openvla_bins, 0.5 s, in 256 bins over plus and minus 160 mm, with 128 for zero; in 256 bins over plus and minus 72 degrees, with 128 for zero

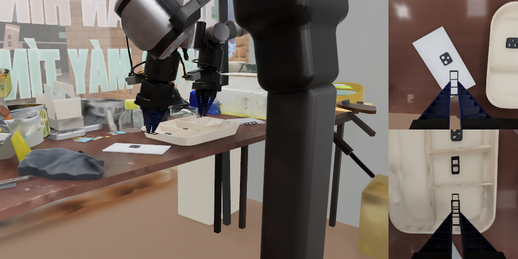R 30 -58 1353, -17 98 -4, -73 -10 68, 15. L -123 0 1068, -24 88 41, 66 -16 74, 15. Camera 285, 0 -98 -21

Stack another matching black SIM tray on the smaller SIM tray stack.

128 130 128 128 128 128 23 128 127 128 128 128 128 22
